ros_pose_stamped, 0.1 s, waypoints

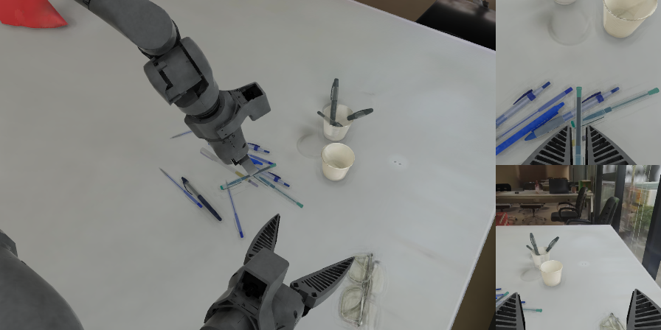R 341 -266 182, 94 -1 -35, 0 -100 3, 119. L 485 -52 49, 31 -16 -94, -45 -89 0, 15. Camera 18 -372 825, 49 34 -81, 57 -82 0
right_pose: {position: {x: 0.3410, y: -0.2665, z: 0.1816}, orientation: {x: 0.823, y: 0.008, z: 0.568, w: 0.010}}
right_gripper: {position: 0.1187}
left_pose: {position: {x: 0.4855, y: -0.0523, z: 0.0494}, orientation: {x: 0.958, y: -0.228, z: 0.170, w: 0.043}}
left_gripper: {position: 0.0150}

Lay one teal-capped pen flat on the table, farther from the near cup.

left_pose: {position: {x: 0.4836, y: -0.0518, z: 0.0310}, orientation: {x: 0.956, y: -0.229, z: 0.177, w: 0.042}}
left_gripper: {position: 0.0153}
